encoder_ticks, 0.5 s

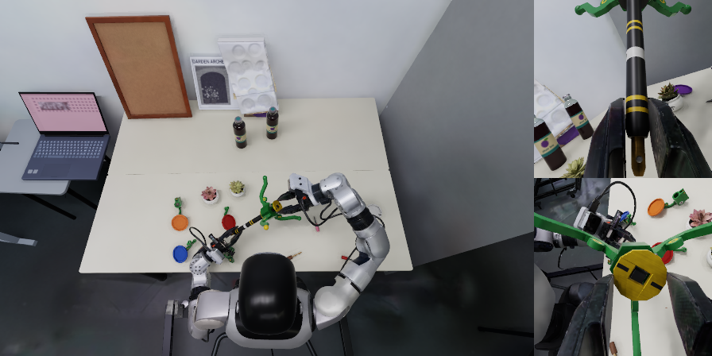R joints -91 -60 44 6 63 55 72, 274 -23 277, -17 85 -50, 97 5 -24, 37. L joints 6 19 5 4 -19 -52 -54, 232 114 138, 57 -74 35, -58 -67 -47, 15. Camera -9 14 1030, 44 1 -90, 3 -100 1
1017,1366,2553,2120,2769,2669,2863,37,2113,2260,2102,2096,1835,1451,1435,15

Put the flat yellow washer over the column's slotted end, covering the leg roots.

1037,1381,2549,2105,2784,2671,2828,0,2113,2260,2102,2096,1835,1453,1436,0
